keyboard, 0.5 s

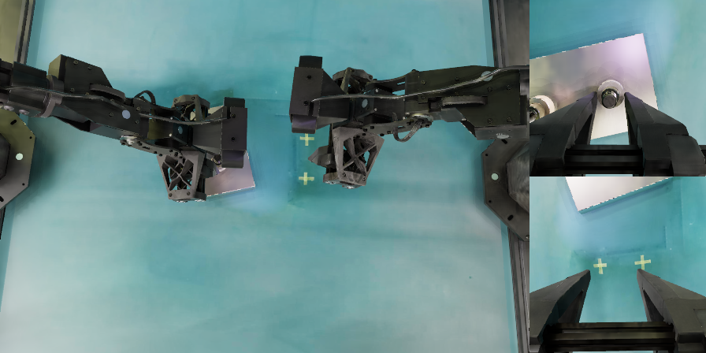R 94 654 200, -42 91 4, 12 1 99, 44. L -61 731 189, 41 91 -1, -1 -1 -100, 24. Camera 786, 3 97 22, 100 -3 0

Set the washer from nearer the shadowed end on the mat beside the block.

L> d2 r19 l1 x11
